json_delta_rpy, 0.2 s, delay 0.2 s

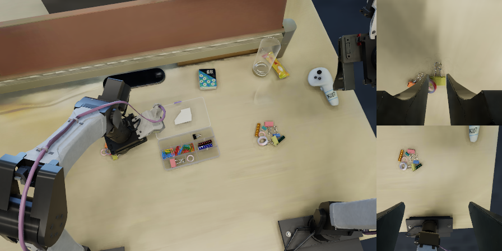R 272 -359 317, 44 -1 -90, -3 -100 0, 87. L 303 185 39, 3 -21 -98, -97 -23 2, 23. Camera 3 43 868, 38 -6 -92, -16 -99 0

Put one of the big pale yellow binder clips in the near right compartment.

{}
